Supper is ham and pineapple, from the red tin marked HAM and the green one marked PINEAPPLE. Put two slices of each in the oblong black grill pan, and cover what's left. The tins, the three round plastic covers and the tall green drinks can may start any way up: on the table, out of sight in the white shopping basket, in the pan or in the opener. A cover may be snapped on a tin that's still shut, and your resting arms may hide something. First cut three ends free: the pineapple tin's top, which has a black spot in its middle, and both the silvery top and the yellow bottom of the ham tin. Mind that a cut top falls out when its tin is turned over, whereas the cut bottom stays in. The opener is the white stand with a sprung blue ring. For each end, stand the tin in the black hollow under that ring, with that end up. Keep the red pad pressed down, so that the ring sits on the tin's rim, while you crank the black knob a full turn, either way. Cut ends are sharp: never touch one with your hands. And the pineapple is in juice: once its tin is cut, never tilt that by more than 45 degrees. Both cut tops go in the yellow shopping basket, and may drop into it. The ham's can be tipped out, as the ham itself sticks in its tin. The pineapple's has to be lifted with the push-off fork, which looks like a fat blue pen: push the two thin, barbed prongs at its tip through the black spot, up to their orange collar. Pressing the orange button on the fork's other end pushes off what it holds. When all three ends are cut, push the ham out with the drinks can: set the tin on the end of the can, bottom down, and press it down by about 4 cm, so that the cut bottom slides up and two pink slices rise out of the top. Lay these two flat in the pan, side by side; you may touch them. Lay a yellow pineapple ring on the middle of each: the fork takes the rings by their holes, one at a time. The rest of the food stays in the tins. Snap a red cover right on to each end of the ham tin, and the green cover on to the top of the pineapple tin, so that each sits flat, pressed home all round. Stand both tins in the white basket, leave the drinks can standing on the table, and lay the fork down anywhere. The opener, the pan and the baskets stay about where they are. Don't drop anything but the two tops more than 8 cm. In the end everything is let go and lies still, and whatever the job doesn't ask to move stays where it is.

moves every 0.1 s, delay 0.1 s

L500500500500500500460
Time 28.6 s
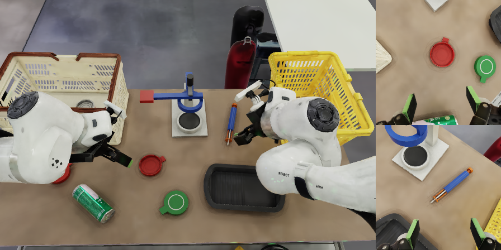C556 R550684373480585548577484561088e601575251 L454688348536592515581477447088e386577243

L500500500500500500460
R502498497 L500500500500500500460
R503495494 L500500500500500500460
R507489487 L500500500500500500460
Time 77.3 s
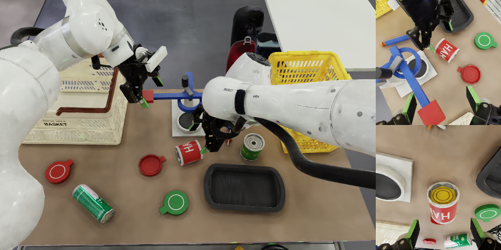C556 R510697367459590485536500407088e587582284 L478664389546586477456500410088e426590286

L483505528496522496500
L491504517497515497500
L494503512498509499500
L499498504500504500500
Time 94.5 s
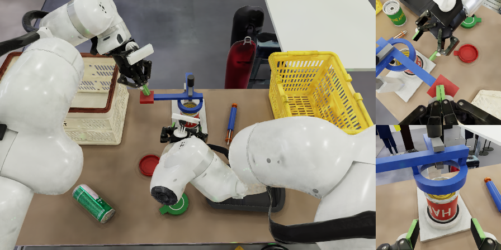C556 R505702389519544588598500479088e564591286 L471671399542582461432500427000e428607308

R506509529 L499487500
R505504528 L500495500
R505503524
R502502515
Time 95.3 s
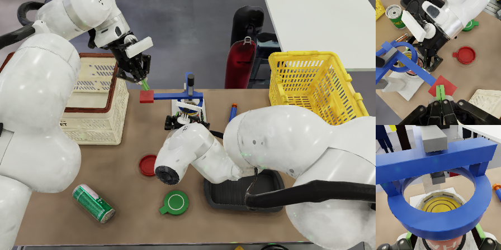C556 R508707403520544588597500477088e561597293 L471667399542582460431500427000e427607309

hold
hold
hold
hold
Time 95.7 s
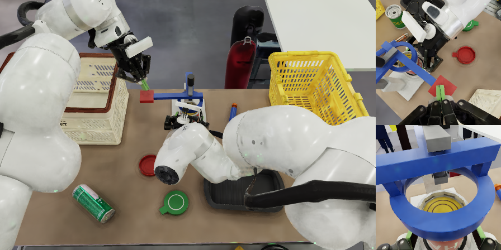C556 R507707403520544588597500478088e561597293 L471667399542582460431500427000e427607309

hold
R500500500500501500460 L500501495498498498540
R500500500500501500460 L500502490496495496540
R500500500501500500460 L496503476494493493540
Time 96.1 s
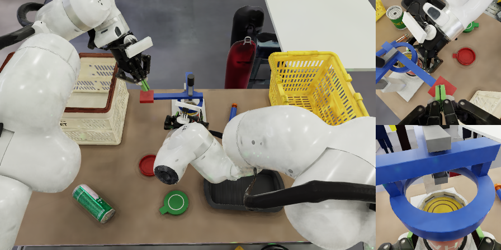C556 R507707403521544587597500477080e561597293 L471667398544580459433499426007e427606307

R501500500501500500460 L494504466493492492540
R501499500500500500460 L487505451494494494540
R501497500500500500460 L482507445496496496540
R501494500500500500460 L476506438499500500531
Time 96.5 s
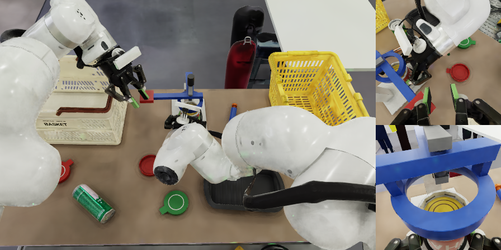C556 R507707403521543588597500477068e561597293 L468668383555571457440498420044e422594296

R500490499 L474506436501502503522
R499488494 L472505435502503504513
R497489490 L473505435502503504500
R495492481 L471506436502504503500
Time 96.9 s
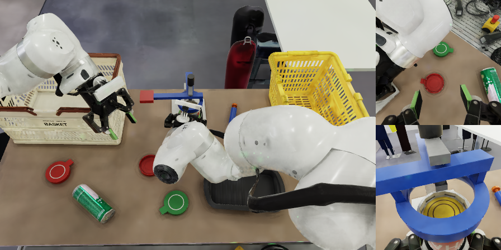C556 R507704402520544588597500477068e562595292 L458670356552573455438495421071e404581275

R493494475 L472506437502504504500
R492496467 L474508441503503506500e439504454
R492497465 L476510444505503507500e452508451
R498497474500496500490 L481516458510503513500
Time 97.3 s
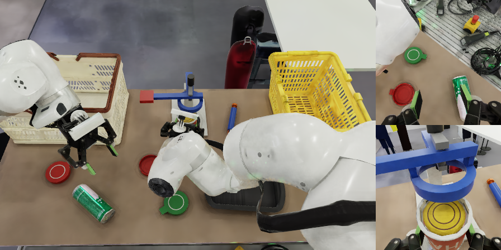C556 R504703391520544588597500478068e563592287 L448672331545577454435493424071e376579257

R504497485500493500490 L485521469515503518500
R516497503499489501490 L492525484521503525500
R521497514497486501490 L494529492524502529500
R520497511489491502490 L496531499526503531500
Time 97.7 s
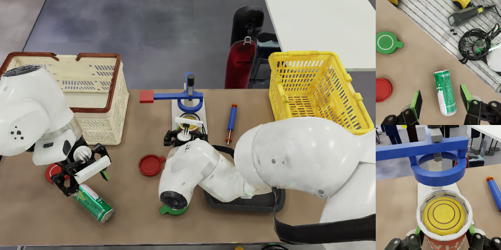C556 R507703387510545589599499489068e567588284 L442680320517594472435489425071e369581242

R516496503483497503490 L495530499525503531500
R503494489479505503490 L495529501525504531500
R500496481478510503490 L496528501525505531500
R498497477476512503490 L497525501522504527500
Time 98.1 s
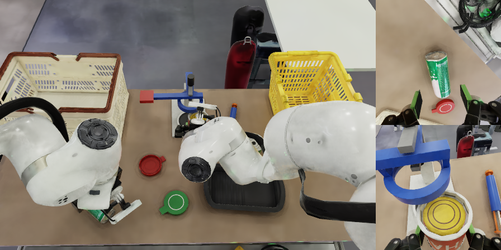C556 R513703387508567574599501489068e576585283 L440693319470595505437484424071e381579241

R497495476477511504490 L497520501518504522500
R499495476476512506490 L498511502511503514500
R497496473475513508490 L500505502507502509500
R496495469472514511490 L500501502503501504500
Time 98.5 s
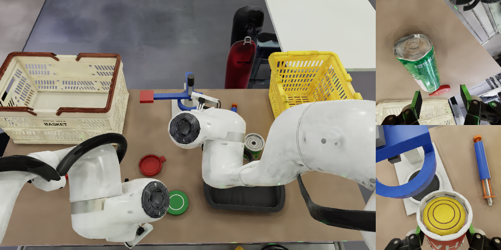C556 R513702377513588545595501470068e579583281 L439700318445579525439482423071e395576247

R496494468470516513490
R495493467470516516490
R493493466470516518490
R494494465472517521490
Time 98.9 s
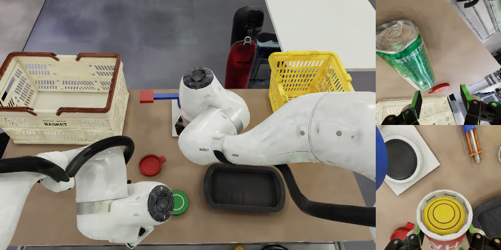C556 R512701363501600501585500447068e581582281 L439700319442577526440482422071e397576249

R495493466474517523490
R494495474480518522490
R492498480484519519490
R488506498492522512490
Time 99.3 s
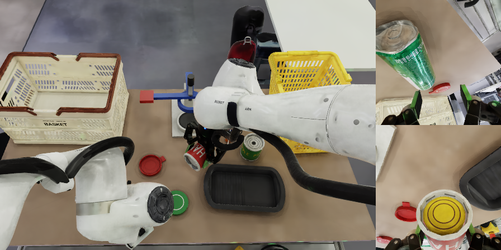C556 R510699351467590470567500426068e585581282 L439700319443577527439482423071e397576248

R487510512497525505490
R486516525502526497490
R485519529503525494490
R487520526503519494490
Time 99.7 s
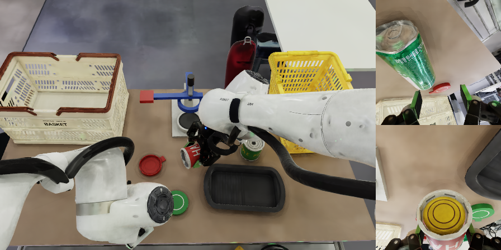C556 R505704358454587482535499406068e584582284 L439700319443577527439482423071e397576248

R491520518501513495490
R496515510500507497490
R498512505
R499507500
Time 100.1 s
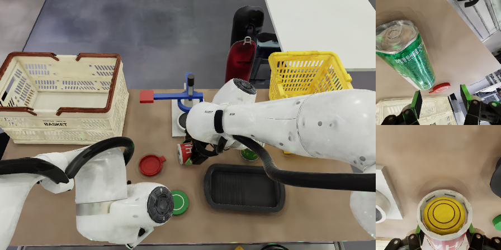C556 R502713364457590491519500402068e580585288 L439700319443577527439482423071e397576248

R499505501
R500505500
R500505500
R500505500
